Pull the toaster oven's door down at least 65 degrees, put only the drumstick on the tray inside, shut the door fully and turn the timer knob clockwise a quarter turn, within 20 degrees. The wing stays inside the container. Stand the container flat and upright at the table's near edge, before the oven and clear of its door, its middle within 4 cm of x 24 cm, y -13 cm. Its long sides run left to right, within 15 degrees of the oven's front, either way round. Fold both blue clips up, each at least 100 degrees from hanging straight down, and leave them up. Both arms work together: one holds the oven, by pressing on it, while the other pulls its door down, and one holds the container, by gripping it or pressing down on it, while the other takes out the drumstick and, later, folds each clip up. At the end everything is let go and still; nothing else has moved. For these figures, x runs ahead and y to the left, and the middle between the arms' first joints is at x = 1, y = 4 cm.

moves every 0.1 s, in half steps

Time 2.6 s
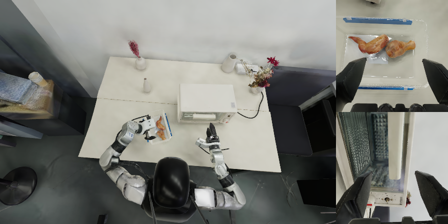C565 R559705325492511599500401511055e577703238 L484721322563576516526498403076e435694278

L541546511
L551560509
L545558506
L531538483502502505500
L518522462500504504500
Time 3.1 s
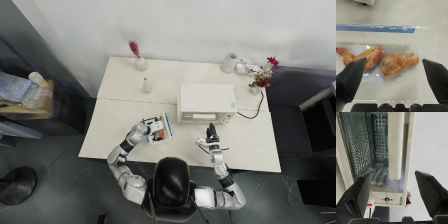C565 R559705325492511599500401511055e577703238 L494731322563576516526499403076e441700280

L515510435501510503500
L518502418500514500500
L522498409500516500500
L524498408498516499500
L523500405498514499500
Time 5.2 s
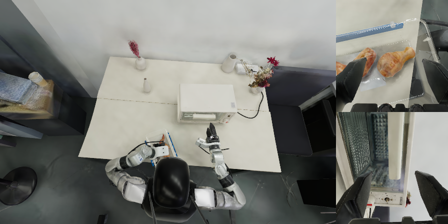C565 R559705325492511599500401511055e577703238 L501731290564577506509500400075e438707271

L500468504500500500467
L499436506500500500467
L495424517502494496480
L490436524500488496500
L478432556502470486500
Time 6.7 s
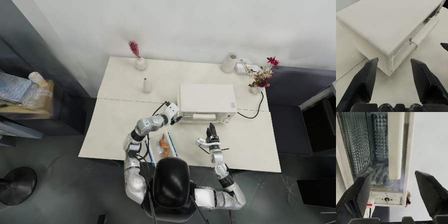C565 R559705326492510599500401510055e577703239 L520691339567553553563499422043e461687295

R499500539 L587484587503480497500
R499506554 L550504565504482500500
R499514554493502501500 L534518543504490500500
R500516550491502501500 L512528523504494500500
R500512546493502501500 L508532512
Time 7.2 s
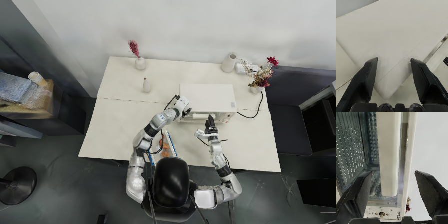C565 R559704336493510599500401510055e576704249 L530695349562552559569499428043e472684296

R500512526 L506532502
R498510510 L505536498
R497506501 L502534494498502506500
L499532493494502508500
L499532491492502509500
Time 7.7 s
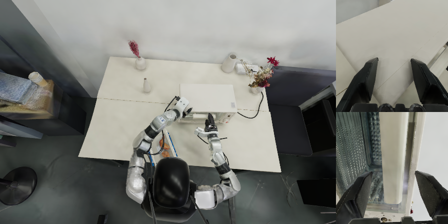C565 R559706339493512599500401512055e575704252 L531696351564545562570500428043e471687296

L498532490492502509500
L498532490492502509500
L498530490492502509500
L498530490490502509500
L498532490490502509500
R500498500500500500460 L498532490490502509500
R500500500500500500460 L498530490492502509500
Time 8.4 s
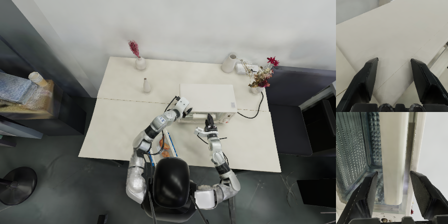C565 R559706339493512599500401513033e575704252 L531696351564545562570500428043e471687296

R500500500500500500470 L498530490492502509500
R500500500500500500485 L498530490490502509500
R502500501500500500485 L498530490490500509500
R500500500500500500485 L498530490490502509500
R500504480509500499490 L498530490492502509500
R501510461517500501490 L498532490492502509500
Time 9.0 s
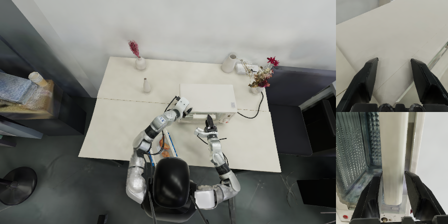C565 R559706338493509599500400509026e575705250 L531696351564545562570500428043e471687296

R499516445522500501490 L498530490492502509500
R498520445521500502490 L498532490490502509500
R499526445521500502490 L498532490490502509500
R499532447523500503490 L498532490490502509500
R500536450523500501490 L498530490490502509500
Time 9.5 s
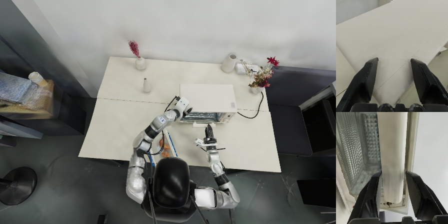C565 R558710326493490599502400490029e573709239 L531696351564545562570500428043e471687296

R499542452523500501490 L498530490490502509500
R500546454519500502490 L498530490490502509500
R501550457516500503490 L498530490492500509500
R500538470508500501490 L498530490492500509500
R500528480 L497532492492500509500
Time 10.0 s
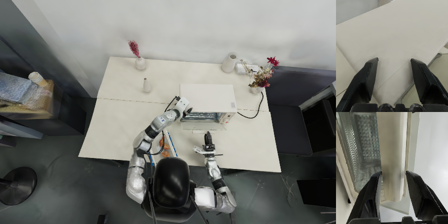C565 R558715320493474596502403474030e570712234 L531696351564545562570500428043e471687296

R498520488 L498532490490502509500
R500518489 L498532490490502509500
R499518491495500502490 L498532490490502509500
R499518491495500502490 L498532490490502509500
R502518490495500502490 L498532490490502509500
R502518490493500501490 L498530490490502509500
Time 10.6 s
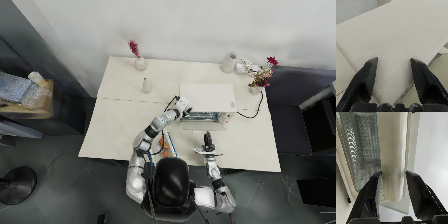C565 R558716320493474596502404474030e570712234 L531696351564545562570500428043e472687296

R501518492493500501490 L498532490490502509500
R502518490493500501524 L498532490492502509500
R501518487493500501524 L496532489492502509500
R504520460492500503518 L498530490490502509500
R502514435496498505500 L498530490490502509500
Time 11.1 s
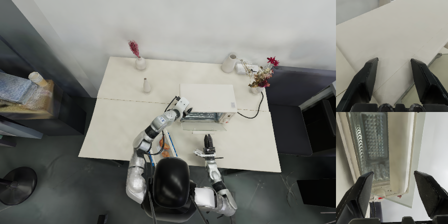C565 R559720315493478597501402478052e571709231 L531696351564545562570500428043e471687296

R503464451478492521500 L495532491490500509500
R503412482457484538500 L496530489492502509500
R498382504448480550500 L495530491492502509500
R493384506447480553500 L495532491492502509500
R496400529445486553500 L495532491490500509500
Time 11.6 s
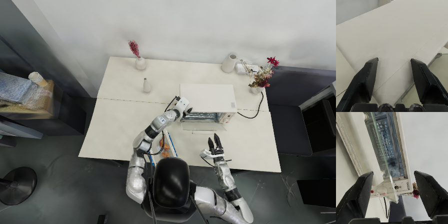C565 R561703312485510598527405514052e579693225 L531696351564545562570500428043e471687296

R501422548439488550500 L495530491490500509500
R504464567441496546500 L495532491490500509500
R512504575440502539500 L495532491490500509500
R516538570442506534500 L498532490490502509500
R519554558446508529500 L498532490490502509500
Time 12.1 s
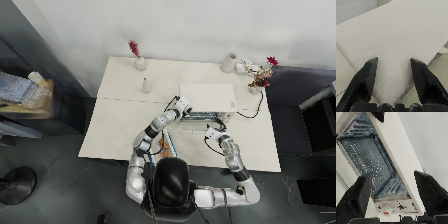C565 R559692327472535589546424545052e584682244 L531696351564545562570500428043e471687296

R520582528456508520500 L495532491490500509500
R517592505468508513500 L495532491490500509500
R512584477481506505500 L495530491490500509500
R506558466493504501500 L495532491490500509500
R506550457495502502500 L498532490490502509500
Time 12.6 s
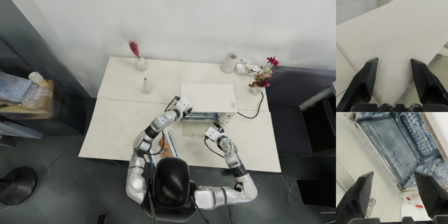C565 R561713325472555579556443560052e583685246 L531696351564545562570500428043e471687296

R501532463501500503500 L498532490490502509500
R500528470501500503500 L495532491490500509500
R500528474501502503500 L495532491492500509500
R501512487 L495532491492500509500
L498532490490502509500
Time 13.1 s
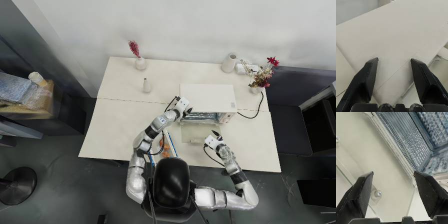C565 R561721317471556577558446561052e583686240 L531696351564545563570501428043e471687296

R502490505 L495532491490502509500
R505494504 L495532491490500509500
R505494504 L495532491490500509500
R503494503 L495532491490500509500
R504498502 L498532490490502509500
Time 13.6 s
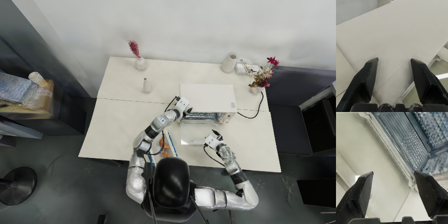C565 R561720318471555579558445560052e583686240 L531696351564545562570500428043e471687296

L498532490490502509500
L495532491490500509500
L495532491490500509500
L495532491490500509500
L495532491490502509500
R493484491476500511500 L492496488489502511500
R488464482454500522500 L487460484489502511500
R477450473437498530500 L447460456486512512500
R472452464429498533500 L414462431490522509500
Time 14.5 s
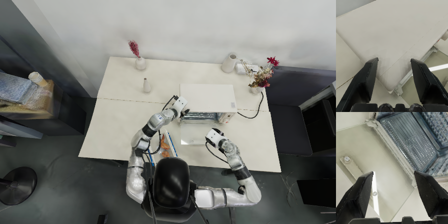C565 R558711317463568564560465572052e584680245 L524694347562554557568500427043e467683296

R450470455430484527500 L396482412493532512500
R435490448431472518500 L403504402489536515500
R408518445450448500500 L404534415491534516500
R395532451469432487500 L407552428491532516500
R381540453486418481500 L404566444493528517500
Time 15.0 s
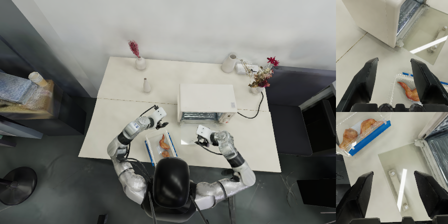C565 R537708308444580521530497595052e579678262 L498702330564567537552498414043e443684287

R377534458495414481500 L409570452496526515500
R381532462498416480500 L413570460496526514500
R387528465499418482500 L412566467498524514500
R413526474498436484500 L431548479502520512500
R437522484501452487500 L447536486503516508500
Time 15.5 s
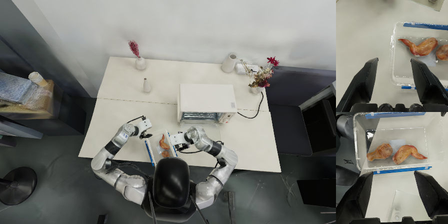C565 R512713300450586487470498596052e567681278 L479720320561577521537496407043e430684274

R468512493502474490500 L470512500505508504500
R490504498502488494500e487488510 L483498508506502502500
L493490510
L495488511
L495488511
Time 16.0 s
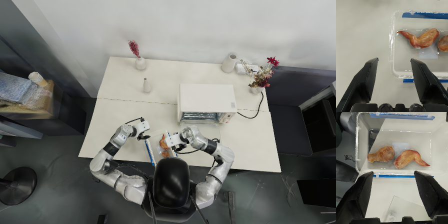C565 R509715300454587484463498593052e564680281 L476722320561577519534497406043e429684272

L495488511
L494492508
L497492507
L498496504
hold
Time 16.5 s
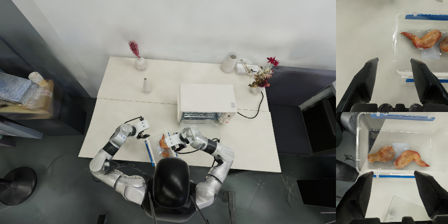C565 R509714299454587483462498593052e564680281 L476720321560577521535499406043e429684272

hold
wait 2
R493506497504472495500 L512516503
R488510493510444491500 L525532508
R482518490517414486500 L537548511
R482522490520400483500 L538552512
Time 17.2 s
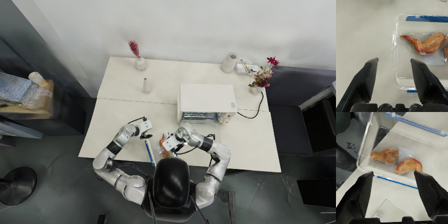C565 R506715298465590474432496573052e559679284 L480725322561576521535498406043e431687274

R482524490521392481500e437484530 L534548512
R484524491522390479500e433472525 L532542512
R484524491520390478500 L518526508
R485528489518390479500 L509512504
R489526491518394479500 L504502500
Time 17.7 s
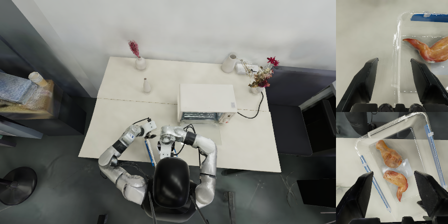C565 R500719295501597475400501497052e543674289 L484732324560577522536498407043e434692277

R490524493519396482500 L507500499
R492520494515416485500 L507500499
R494516498512434488500 L507500499
R499510502508464492500 L507500499
R501506503504484495500 L504500500
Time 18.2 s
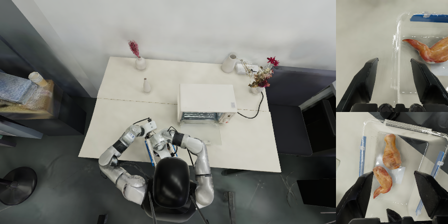C565 R498722293518598490415510448052e531672289 L485732324560577521535498406043e434692277

R503504503e494492498
hold
R502504501
R501504498
hold
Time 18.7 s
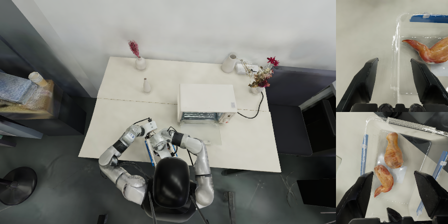C565 R498722294519598491416512447052e531671289 L485732324560577521535499406043e434692277

hold
hold
hold
hold
hold
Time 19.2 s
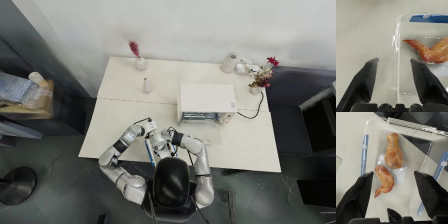C565 R498723294520598491416512447052e531671289 L485732324560577521535499406043e434692277

R503524497 L500500500500500500460
R506548496 L500500500500500500460
R510566498 L500500500500500500473
R509570499e491522501 L500500500500500500490
R510566502e489516500 L500500500500500500490
